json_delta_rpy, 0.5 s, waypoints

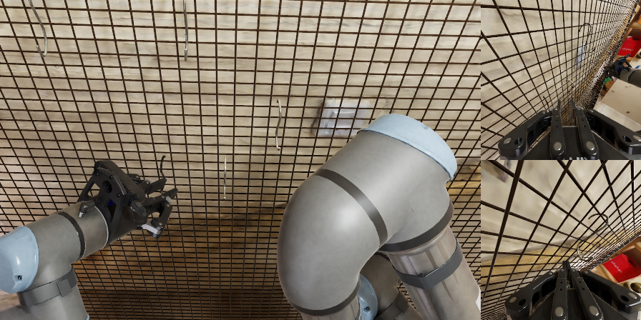R 453 -405 1116, 68 -64 -37, -33 -71 62, 4. L 429 97 1268, 58 -58 -58, -71 -71 0, 24. Camera 9 10 2234, 44 -4 -90, -2 -100 3

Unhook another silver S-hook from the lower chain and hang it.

{"right": {"position": {"x": 0.7, "y": 30.5, "z": 19.2}, "rotation": {"roll": 3.6, "pitch": -0.3, "yaw": 0.0}, "grip": 0.00}, "left": {"position": {"x": 0.7, "y": -10.1, "z": 4.7}, "rotation": {"roll": 0.0, "pitch": -0.4, "yaw": 5.9}}}
